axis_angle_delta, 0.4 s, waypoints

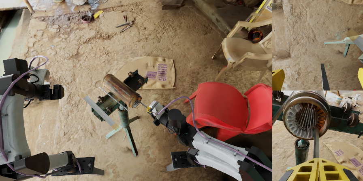R 238 -100 847, 71 63 -30, 70 -69 20, 0. L 272 357 992, 42 0 -91, 1 -100 0, 94. Camera -92 -19 1583, 52 -2 -86, -6 -100 -1

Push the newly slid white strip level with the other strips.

right position: 0.3 0.4 0.1; rotation: 0.39 -0.90 0.21 0.7
left position: 0.0 0.0 0.0
